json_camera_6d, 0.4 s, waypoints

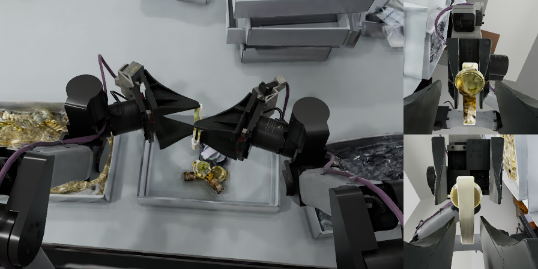R 1 -10 772, -92 -31 23, -2 62 78, 29. L -20 -34 792, 94 -25 23, 2 -62 -78, 66. Camera 861, 0 -42 -91
{"right": {"position": [0.001, -0.010, 0.772], "rotation": [0.386, -0.717, 0.581, -0.019, 0.623, 0.782], "gripper": 0.029}, "left": {"position": [-0.020, -0.034, 0.792], "rotation": [-0.344, -0.739, 0.579, 0.024, -0.624, -0.781], "gripper": 0.066}}

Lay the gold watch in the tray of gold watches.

{"right": {"position": [0.001, -0.010, 0.772], "rotation": [0.382, -0.723, 0.575, -0.016, 0.617, 0.787], "gripper": 0.024}, "left": {"position": [-0.020, -0.033, 0.793], "rotation": [-0.345, -0.738, 0.581, 0.021, -0.625, -0.781], "gripper": 0.047}}
